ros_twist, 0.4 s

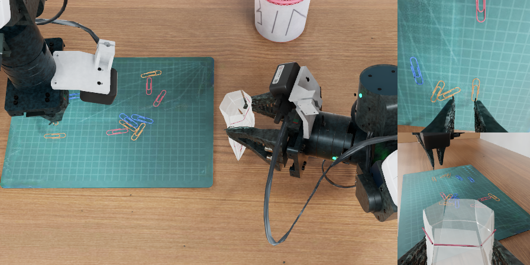R 369 -16 70, 32 93 -19, 94 -33 -2, 48. L 389 237 57, 4 -3 -100, -99 -10 -4, 18. Camera -22 7 715, 50 5 -87, 4 -100 -3

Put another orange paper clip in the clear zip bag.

right_twist: {linear: {x: 0.000, y: 0.000, z: 0.000}, angular: {x: 0.00, y: 0.00, z: 0.00}}
right_gripper: {position: 0.043}
left_twist: {linear: {x: 0.001, y: 0.004, z: -0.008}, angular: {x: 0.00, y: -0.01, z: -0.03}}
left_gripper: {position: 0.018}
